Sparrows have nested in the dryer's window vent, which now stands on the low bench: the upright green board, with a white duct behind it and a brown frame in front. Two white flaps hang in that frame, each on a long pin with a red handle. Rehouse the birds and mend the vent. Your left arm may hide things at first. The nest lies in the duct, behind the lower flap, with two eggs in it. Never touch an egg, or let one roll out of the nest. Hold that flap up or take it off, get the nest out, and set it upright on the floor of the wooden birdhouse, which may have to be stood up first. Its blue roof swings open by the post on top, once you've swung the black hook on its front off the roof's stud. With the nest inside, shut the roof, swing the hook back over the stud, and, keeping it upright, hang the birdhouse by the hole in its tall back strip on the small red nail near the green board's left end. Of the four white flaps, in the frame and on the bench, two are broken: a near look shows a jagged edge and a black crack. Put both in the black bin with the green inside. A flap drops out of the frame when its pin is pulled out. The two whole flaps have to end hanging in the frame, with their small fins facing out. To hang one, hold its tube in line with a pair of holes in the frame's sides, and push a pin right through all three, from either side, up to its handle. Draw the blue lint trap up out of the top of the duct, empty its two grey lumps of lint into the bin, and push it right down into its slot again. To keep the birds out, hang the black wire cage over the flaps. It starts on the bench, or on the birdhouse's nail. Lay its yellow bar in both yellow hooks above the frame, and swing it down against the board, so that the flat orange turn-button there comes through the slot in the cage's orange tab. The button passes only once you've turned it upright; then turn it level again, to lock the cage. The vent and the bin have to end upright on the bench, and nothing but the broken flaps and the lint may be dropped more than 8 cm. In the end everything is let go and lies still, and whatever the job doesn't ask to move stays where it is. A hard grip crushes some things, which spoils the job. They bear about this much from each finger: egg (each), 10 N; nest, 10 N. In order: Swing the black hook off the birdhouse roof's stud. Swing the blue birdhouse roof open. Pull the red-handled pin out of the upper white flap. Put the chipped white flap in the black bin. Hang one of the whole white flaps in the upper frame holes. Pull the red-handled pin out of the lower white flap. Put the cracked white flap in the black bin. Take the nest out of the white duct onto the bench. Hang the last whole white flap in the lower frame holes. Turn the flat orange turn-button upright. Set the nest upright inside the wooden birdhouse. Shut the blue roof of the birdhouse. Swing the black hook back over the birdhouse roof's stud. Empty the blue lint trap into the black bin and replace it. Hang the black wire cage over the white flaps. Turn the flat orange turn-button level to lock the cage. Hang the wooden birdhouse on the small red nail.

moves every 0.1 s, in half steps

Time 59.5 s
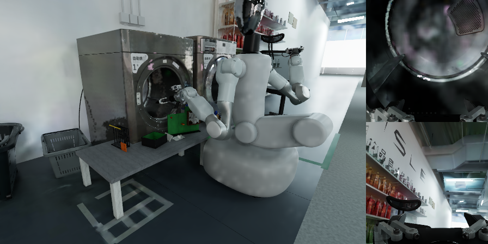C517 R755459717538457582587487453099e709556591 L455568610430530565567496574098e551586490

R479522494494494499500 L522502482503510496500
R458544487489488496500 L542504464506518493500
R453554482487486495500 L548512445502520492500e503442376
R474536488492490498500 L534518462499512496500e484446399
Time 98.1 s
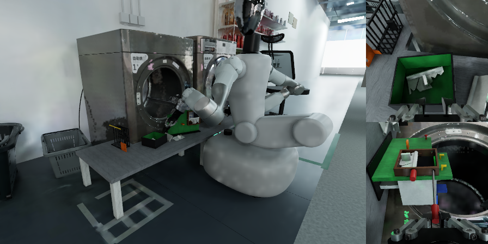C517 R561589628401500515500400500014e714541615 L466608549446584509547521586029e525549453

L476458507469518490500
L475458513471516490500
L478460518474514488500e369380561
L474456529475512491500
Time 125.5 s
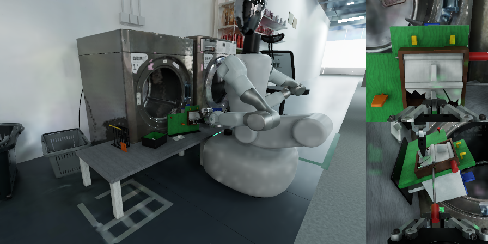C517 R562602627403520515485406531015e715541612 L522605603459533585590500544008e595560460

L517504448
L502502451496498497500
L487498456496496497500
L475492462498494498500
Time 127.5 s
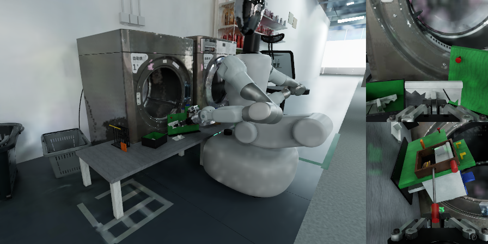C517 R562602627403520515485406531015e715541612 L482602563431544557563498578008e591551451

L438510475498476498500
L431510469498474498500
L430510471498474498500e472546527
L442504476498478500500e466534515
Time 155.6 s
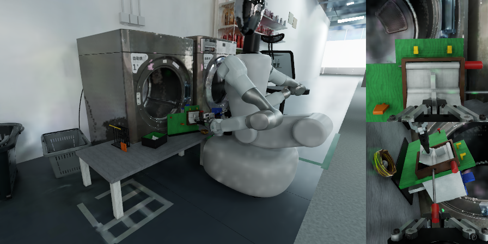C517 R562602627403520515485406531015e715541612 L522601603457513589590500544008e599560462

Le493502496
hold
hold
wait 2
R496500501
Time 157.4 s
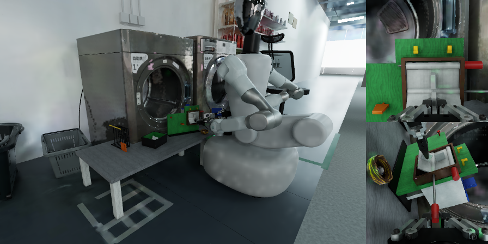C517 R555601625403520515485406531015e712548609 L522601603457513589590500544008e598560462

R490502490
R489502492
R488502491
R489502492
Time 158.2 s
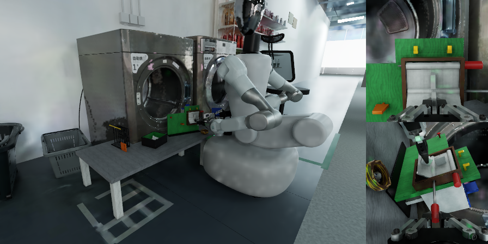C517 R551601622403520515485406531015e709553607 L522601603457513589590500544008e598560462

R488502489
R489502492
R490502490
R488502489
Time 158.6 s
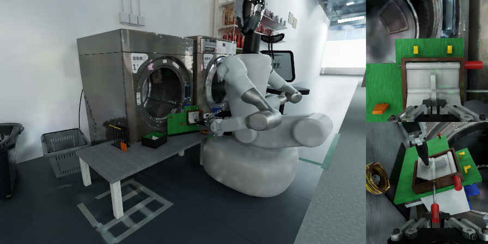C517 R549601621403520515485406531015e708556607 L522601603456513589590500544008e598560462

R488504489
R488504489
R486502489
R488502489
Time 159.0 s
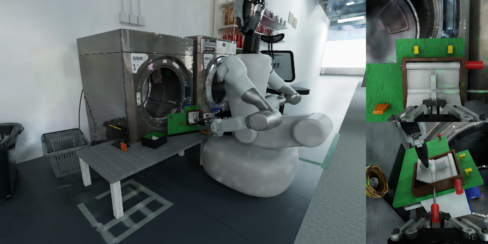C517 R546601620403520516485406531015e706558606 L522601603456513589590500544008e598560462

R488504487
R488504487
R488504487
R488504487
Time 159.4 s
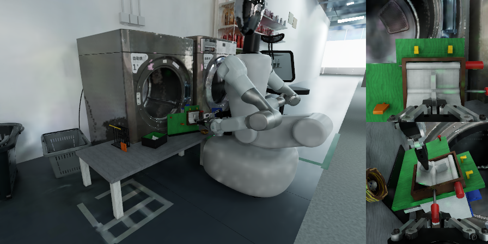C517 R544601619403520516485406531015e705560605 L522601603456513589590500544008e598560462

R486504487
R488504487
R488504487
R488504487
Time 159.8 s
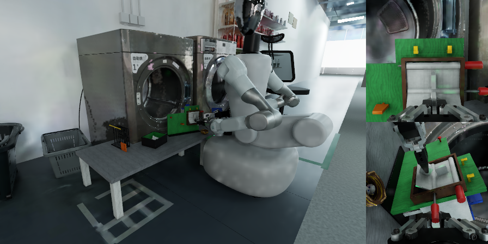C517 R542601618403520516485406531015e703563604 L522601603457513589590500544008e598560462

R490504488
R488504487
R486504487
R488504487
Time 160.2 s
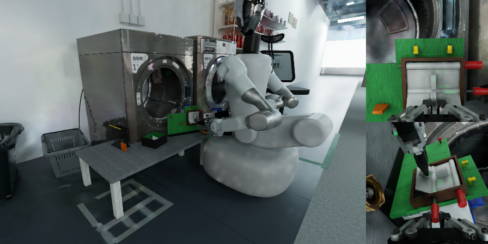C517 R539601617403520516485406531015e701565603 L522601603457513589590500544008e598560462

R488504487
R486504487
R488504487
R488504489
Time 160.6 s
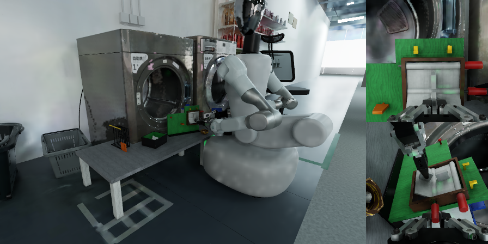C517 R537601616403520516485406531015e699567602 L522601603457513589590500544008e598560462

R486504487
R490504488
R496504491
R497504493
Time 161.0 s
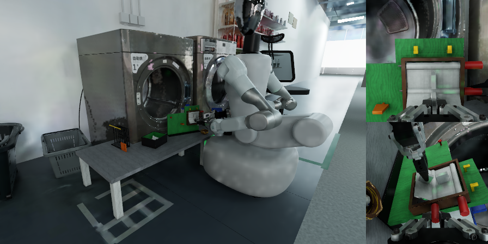C517 R535601616403520516486406531015e698568602 L522601603457513589590500544008e598560462

R497504493
R499504494
R499504494
R500500500
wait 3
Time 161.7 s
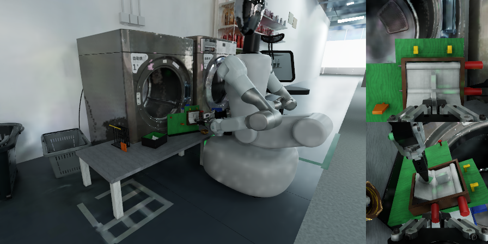C517 R535601616403520515485406531015e698568602 L522601603457513589590500544008e598560462

hold
R500500500502500500523 L500500500500500500514
R500500500502500500523 L500500500500500500511
R500500502500502500518 L500500498498500500509
R499498504500502500506 L497506495
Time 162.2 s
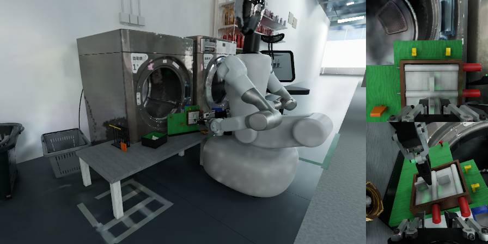C517 R535601615403521515485406531035e698568602 L522601604457512590590500543018e598560462

L497504495
L497506495
L499506496
R519494498 L508502481
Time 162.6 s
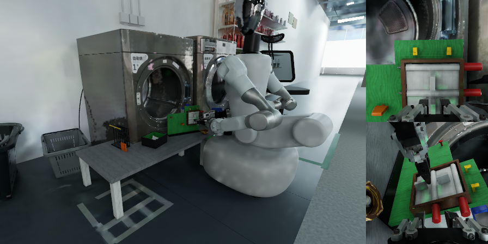C517 R536601615403520516485406531036e699567602 L522601603457513589590500544018e598559461

R538492494 L516498464
R546492493 L522498455
R546490495 L524500454
R533496490505494495540 L514502460494502509505
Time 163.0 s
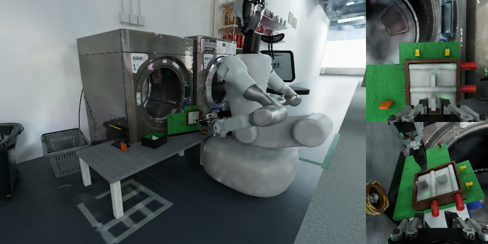C517 R544600613403521515484406531041e705560603 L525600595457512589590502543018e600553456

R518502483507490487540 L503504466492502519505
R504504482510488484532 L488506477488502528500
R494504480510486484513 L482512488485502532500
R488506481509486486500 L477506493487502532500
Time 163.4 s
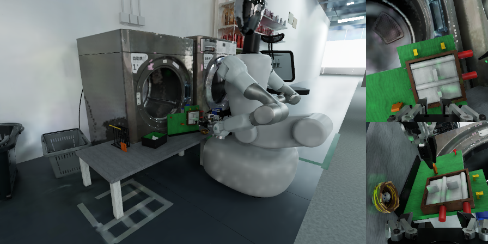C517 R545601610405531509471407523078e705559608 L524601591456512589588524540022e599551455

R490506481509486486500 L475504495489500532500e482514500
R488510477510484482500 L473504494489500534500e480514498
R487510475511484478500 L478506497487504534500
R484510470513482476500 L474504497487504534500
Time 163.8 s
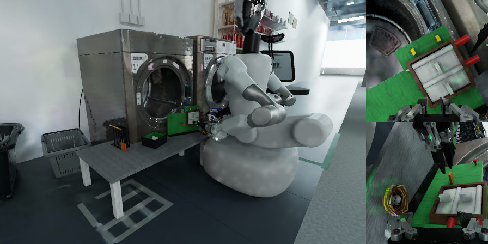C517 R543605606411546501455412511078e700564614 L519603589455509589579549536022e597553455

R480508467513480476500 L474502497489502534500
R480508467513478476500 L474504497489502534500
R482508468513478476500 L474504497489502534500e478514499
R484508470512478474500 L472502496489502534500e474514497
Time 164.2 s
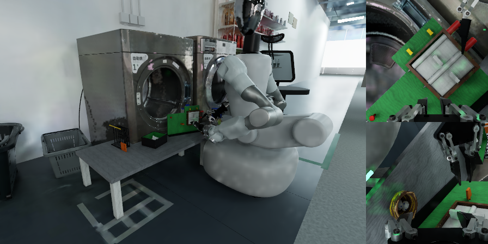C517 R540607601421561495440420496078e688572619 L515603588454506589567568530022e595555455

R485506472512478474500 L474506497487502534500
R486504481513478476500 L473506494487502534500
R489508483512478474500 L473504494487502534500
R492508490512478472500 L472504496487502534500
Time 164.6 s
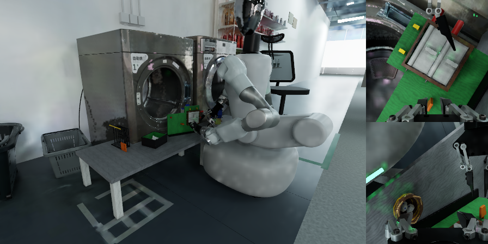C517 R538609598439578490425438476078e665581628 L510605587455503589545587520022e591557455

R491504492514478474500 L472504496489502534500
R494504499514480474500 L472504496489502534500
R498504502514480474500e384432643 L472506496487502534500
R502506509514478472500e379374691 L472504496487502534500
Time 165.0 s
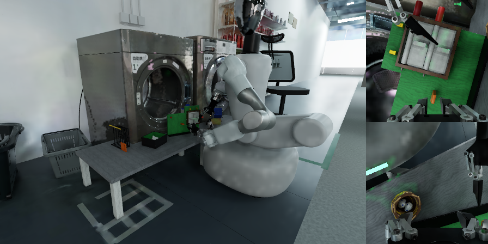C517 R536607597455589489421454459078e642577645 L505607585456501590522597510022e588560456

R519522524519476467500 L472502496489502532500
R519524516512488480500 L482500498494500519500
R512516513510490484500e447432546 L484500499494500517500
R511510508508486479500e432416551 L484500499494500521500
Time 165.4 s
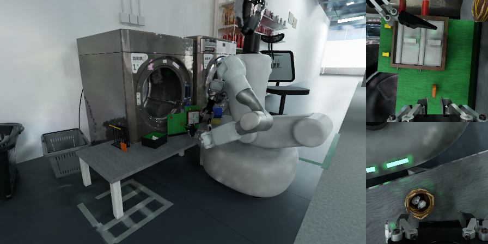C517 R538610600470595492420471447078e625557665 L502607584457499590506600504022e585561456

R500506518512488482500 L482502498492500521500
R509512508511486478500 L488500500496502511500
R506506511513482476500e417406524 L494496501
R503506517513482478500e423410517 L496496501e509506508
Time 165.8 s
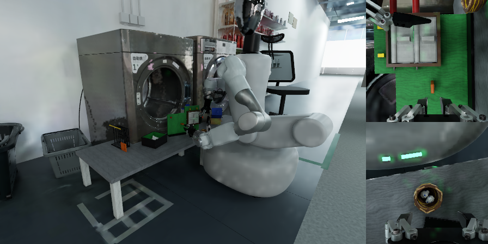C517 R539610602486599497424487436078e611540670 L501608584458499591499600501022e583561456

R506510511512484480500 L498496502e512506509
R503508507506492489500 L495496503
Re485482501 L497498504
Re495486503
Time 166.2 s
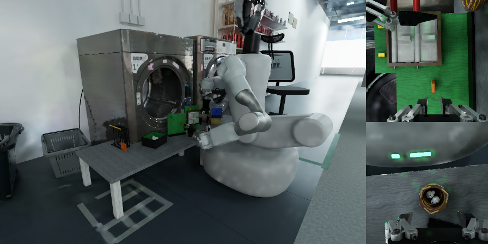C517 R540611603492600500427495432078e604533671 L500607584457498590499600501022e584562457

R501500504
hold
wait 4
L500500520500498498500
L499500536
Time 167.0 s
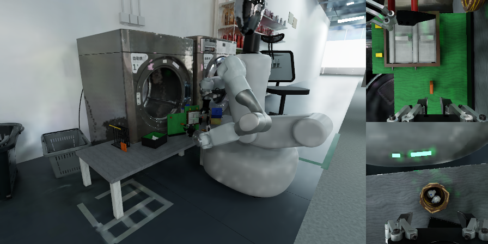C517 R540611604492600501427495432078e604532671 L500608586457499590500600501022e585563458

L499492543503498496500
L495492532
L495492525
L494496521
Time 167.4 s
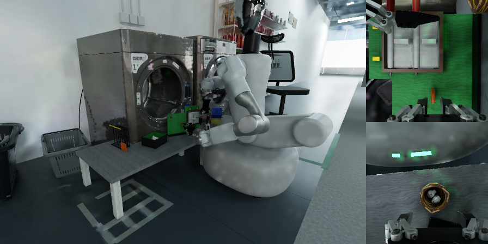C517 R540611604492600501427495432078e604532671 L500608592456499590501600502022e585566461

L494498519
L494498517
L495498515
L495498515
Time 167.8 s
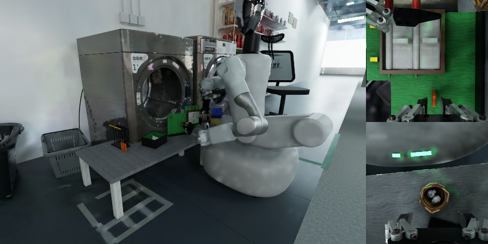C517 R540611604492600501427495432078e604532671 L498607595456499590501600502022e584568463

L495500515
L496500511
L499498506500498500484
L500500502500498500484
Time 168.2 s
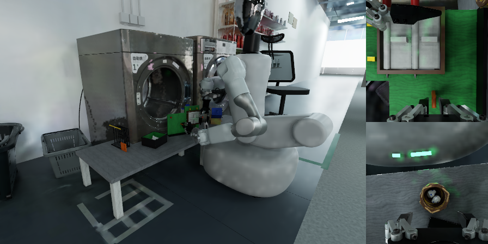C517 R540611604492600501427495432078e604532671 L497607597456499590501600502013e583570465

L504498503500500500489
hold
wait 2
L502498500521500459500
L502500500539500418500
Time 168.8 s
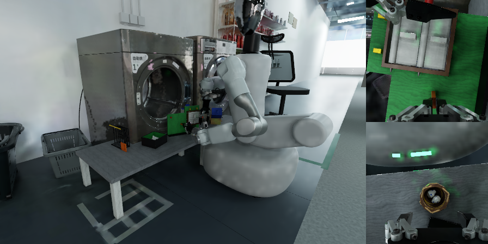C517 R540611604492600501427495432078e604532671 L497607597455499589522597512007e584570465

L502500500543500409500e498500500
L502498500543500409500e484496489
L502500500543502411500
L502500500545504411500
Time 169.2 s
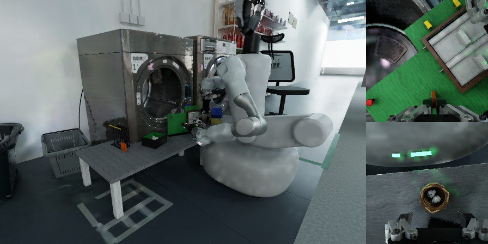C517 R540611604492600501427495432078e604532671 L497608597455500589577551539007e583569464

L502500500545502409500
L502500500543502409500
L502500500525502450513
L502500500504502491513e502502502
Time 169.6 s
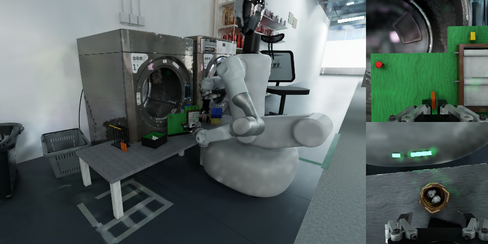C517 R540611604492600501427495432078e604532671 L498607597456500590590500544013e579569462

L500502500500502500511e507502506
L496500499
L496502499
L496500499
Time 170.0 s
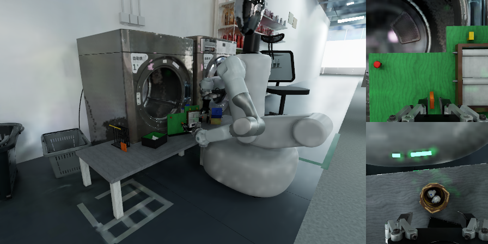C517 R540611604492600501427495432078e604532671 L498607597457500590590500543020e580569462

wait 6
R506524489 L507500485
R512542482 L512500472
R514536480e482482498 L513504476
R507528487e477466501 L515506475e529486496
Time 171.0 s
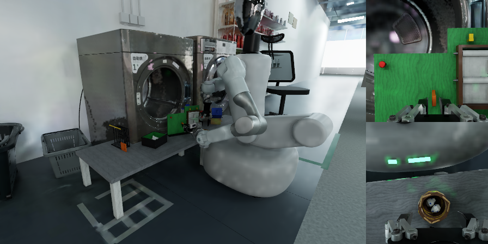C517 R541617601492600500426494432078e602532671 L499607593457500590590500543020e581567461

R503530496 L515502475e533486497
R509532494 L514504474
R501524494e478476497 L515504479
R499520496e474464499 L512502480
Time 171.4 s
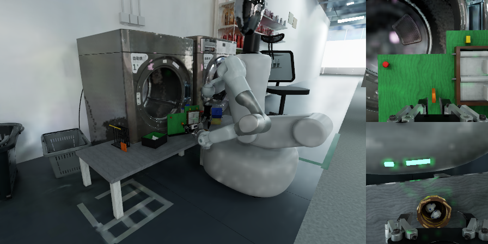C517 R541622600492600500427494432078e600528671 L501607589456500590590500544020e585564460

R499518504 L512504482
R504518499 L511502484
R498514498e484484497 L510502484
R498514498e480478496 L508502489
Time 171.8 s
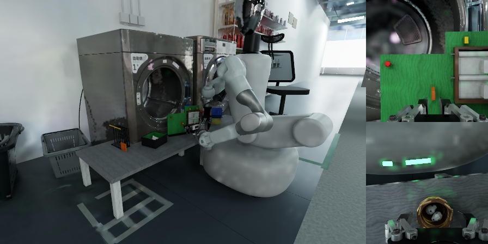C517 R542624600492600500427494432078e598525670 L502607587456500590590500544020e587563458

R498514502 L505502495e512496502
R502510500502500498495 L504500499e509500504
R500504498500500500495
R500502498500500500495
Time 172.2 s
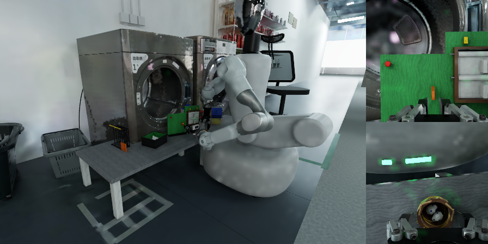C517 R541626600492600501427495432074e596523670 L503607586456500590590500544020e588563459

R500502498500500500495
R500502498500500500495
R500502498500500500495
R500502500500500500495
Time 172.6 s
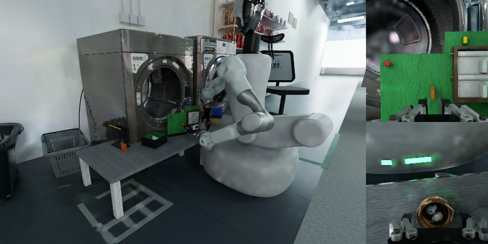C517 R541626600492600501426495432068e597524670 L503607586456500590590500544020e588562459

R500500500500500500495
R500500500500500500495
R500500500500500500495
R500500500500500500495
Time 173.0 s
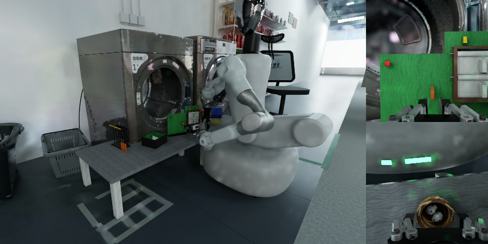C517 R541626600492600501426495432062e597524670 L503607586456500590590500544020e588562459

hold
hold
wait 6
R500484500
R500466500
